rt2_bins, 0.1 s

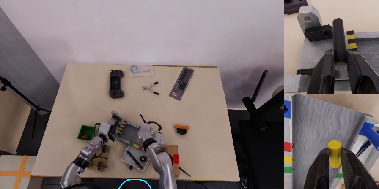R 317 -35 116, -7 -8 -99, -98 17 6, 16. L 391 158 116, 76 -40 -51, -42 -90 9, 17. Camera 67 -24 1099, 48 3 -88, 5 -100 -1

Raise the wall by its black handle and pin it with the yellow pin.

0 127 133 129 136 130 119 255 130 133 131 120 131 128 255
